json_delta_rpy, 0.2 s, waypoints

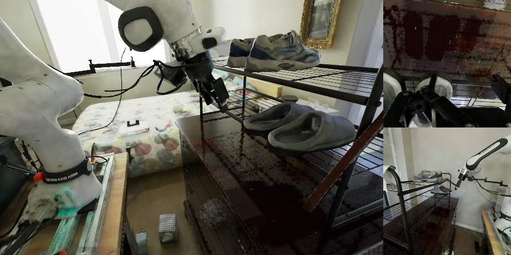R 468 -66 245, 39 9 -91, -20 98 1, 80. Camera 279 -564 427, 19 89 -42, 97 -24 -7

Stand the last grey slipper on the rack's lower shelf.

{"arm": {"position": {"x": -4.4, "y": 3.7, "z": 11.0}, "rotation": {"roll": 1.1, "pitch": -1.4, "yaw": 1.6}}}
